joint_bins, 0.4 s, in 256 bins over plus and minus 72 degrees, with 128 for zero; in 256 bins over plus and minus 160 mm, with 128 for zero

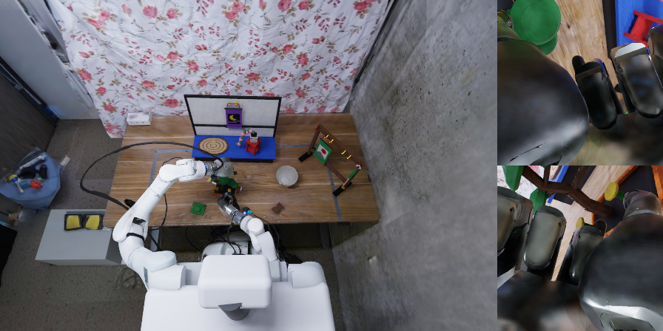R joints -78 -2 -26 -123 170 33 -25, 453 57 69, 86 -11 -50, -17 -98 -8, 30, tips 1 -152 239, 1 -192 240, 9 -149 145, 31 -152 139, 49 -153 126. L joints 19 48 34 -112 43 -44 -49, 503 77 201, 22 15 -96, 56 -83 0, 73, tips -41 131 229, -42 217 227, -17 158 128, 3 162 122, 21 171 111. Camera -80 -21 1379, 48 -2 -88, -2 -100 1

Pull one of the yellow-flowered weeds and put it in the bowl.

132 132 132 138 125 122 123 81 128 128 128 128 128 128 128 128 128 128 128 128 128 128 128 131 127 129 133 137 125 136 201 128 128 128 128 128 128 128 128 128 128 128 128 128 128 128
